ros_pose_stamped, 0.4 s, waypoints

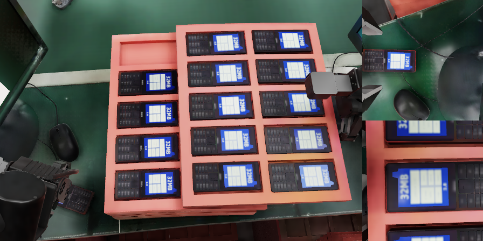R 424 -327 139, 1 17 -99, 100 -4 0, 107. L 307 298 79, 6 15 -99, 93 -36 0, 87. Camera 159 27 914, 34 -2 -94, -7 -100 0
right_pose: {position: {x: 0.4243, y: -0.3267, z: 0.1389}, orientation: {x: -0.718, y: -0.691, z: -0.062, w: 0.058}}
right_gripper: {position: 0.1066}
left_pose: {position: {x: 0.3070, y: 0.2983, z: 0.0795}, orientation: {x: -0.823, y: -0.562, z: -0.067, w: 0.045}}
left_gripper: {position: 0.0866}

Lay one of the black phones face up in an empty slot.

right_pose: {position: {x: 0.4245, y: -0.3268, z: 0.1391}, orientation: {x: -0.717, y: -0.692, z: -0.063, w: 0.059}}
left_pose: {position: {x: 0.3089, y: 0.2981, z: 0.0775}, orientation: {x: -0.827, y: -0.556, z: -0.071, w: 0.047}}
left_gripper: {position: 0.0864}
